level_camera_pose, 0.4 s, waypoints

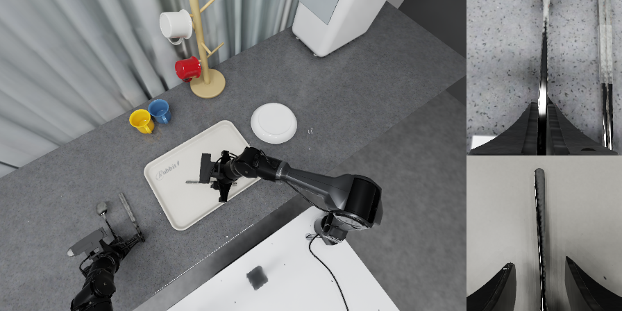R -66 719 182, -49 87 0, 3 2 100, 37. L -365 729 -13, -29 84 45, 82 -2 57, 8. Camera 760, 0 93 36, 100 0 0
R483680296451587500503502600037 L409682247471584545582498557008

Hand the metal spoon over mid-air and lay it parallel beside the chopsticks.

R484686296453588501502500600038 L408687246472587541583500556000
